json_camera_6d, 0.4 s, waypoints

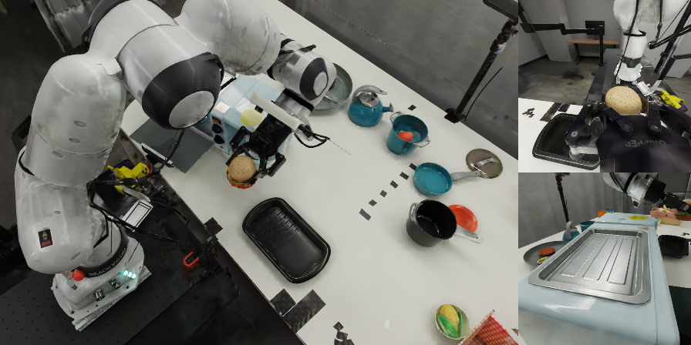R -48 2 871, -62 78 -3, -75 -58 33, 71. Camera 971, 0 -52 -86
{"arm": {"position": [-0.048, 0.002, 0.871], "rotation": [-0.237, -0.230, -0.944, -0.747, -0.578, 0.328], "gripper": 0.071}}

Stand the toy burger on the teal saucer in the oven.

{"arm": {"position": [-0.118, 0.005, 0.857], "rotation": [0.033, -0.143, -0.989, -0.998, 0.048, -0.041], "gripper": 0.031}}
